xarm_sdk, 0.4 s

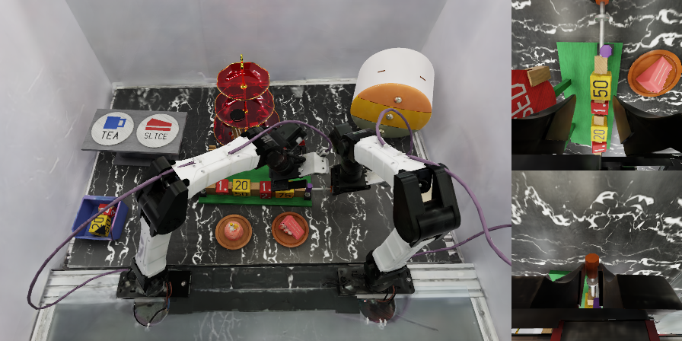R 264 -230 49, 2 -17 -98, -100 3 -3, 20. L 271 -71 110, 12 -45 -88, -99 3 -15, 60. Camera -189 3 940, 51 1 -86, -1 -100 -2
right.set_servo_cartesian([264.2, -230.0, 49.1, -178.5, -10.0, -91.7])
right.set_gripper_position(178)
left.set_servo_cartesian([270.7, -70.8, 109.7, -170.3, -26.3, -95.8])
left.set_gripper_position(537)

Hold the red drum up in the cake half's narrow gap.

right.set_servo_cartesian([264.1, -230.2, 49.1, -178.6, -10.0, -91.7])
right.set_gripper_position(59)
left.set_servo_cartesian([271.8, -26.4, 112.5, -172.7, -24.0, -94.7])
left.set_gripper_position(591)
